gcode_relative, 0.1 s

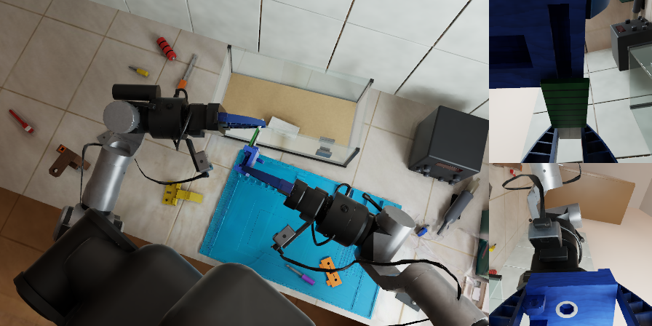R 296 134 259, -22 98 2, -20 -6 98, 78. L 387 187 252, 57 -82 6, 20 6 -98, 19. Camera 127 12 1055, 21 17 -96, 64 -77 0

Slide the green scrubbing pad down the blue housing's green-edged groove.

T1 G91 G1 X0.0 Y0.0 Z0.0 A0.0 B0.0 C0.0 S37.0
T2 G91 G1 X-1.3 Y-0.4 Z-0.4 A0.0 B0.0 C0.0 S0.0
